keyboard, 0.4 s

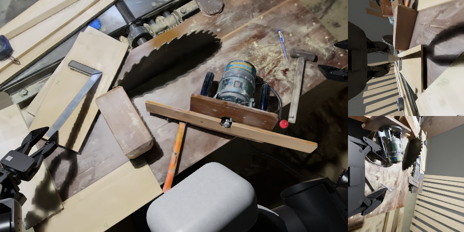R 468 734 414, -62 56 55, 66 -2 75, 92. L -388 812 186, 31 48 82, -93 -2 36, 30. Camera 963, 0 96 28, 100 0 0

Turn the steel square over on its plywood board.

L> a11 f75 s31 k7 e1 j3 x30
